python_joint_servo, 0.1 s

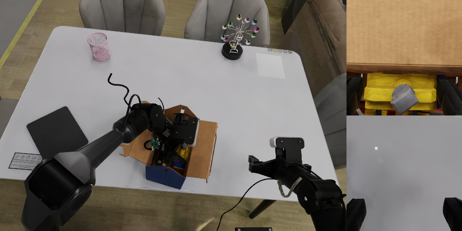R joints 0 53 -42 2 41 2, 249 -277 190, 61 3 -79, 5 -100 0, 77. L joints -36 113 -88 -32 58 81, 302 -40 126, -1 -55 -84, -97 21 -13, 75. Camera 6 47 814, 51 -6 -86, 3 -100 9
right.servo_j([0.006, 0.931, -0.740, 0.029, 0.715, 0.035])
right.gripper.move(0.077)
left.servo_j([-0.634, 1.978, -1.537, -0.559, 1.012, 1.412])
left.gripper.move(0.075)

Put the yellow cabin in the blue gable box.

right.gripper.move(0.078)
left.servo_j([-0.649, 2.009, -1.556, -0.530, 1.011, 1.384])
left.gripper.move(0.065)
